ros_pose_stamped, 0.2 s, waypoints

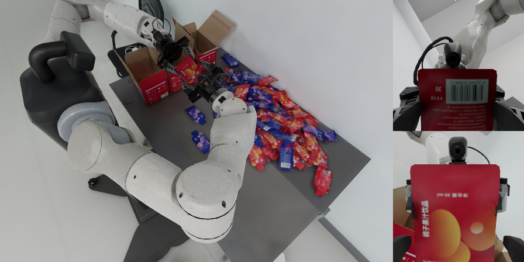R 367 -49 360, 3 100 -4, 87 0 49, 82. L 353 -31 386, -8 -100 0, -86 7 -50, 63. Camera 48 -517 837, 32 45 -83, 81 -59 0
right_pose: {position: {x: 0.3673, y: -0.0491, z: 0.3599}, orientation: {x: -0.373, y: -0.616, z: -0.603, w: 0.344}}
right_gripper: {position: 0.0824}
left_pose: {position: {x: 0.3527, y: -0.0314, z: 0.3863}, orientation: {x: 0.327, y: -0.626, z: 0.598, w: 0.380}}
left_gripper: {position: 0.0630}

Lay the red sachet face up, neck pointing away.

right_pose: {position: {x: 0.3671, y: -0.0488, z: 0.3596}, orientation: {x: -0.372, y: -0.617, z: -0.602, w: 0.344}}
right_gripper: {position: 0.0552}
left_pose: {position: {x: 0.3528, y: -0.0314, z: 0.3864}, orientation: {x: 0.327, y: -0.626, z: 0.598, w: 0.380}}
left_gripper: {position: 0.0227}
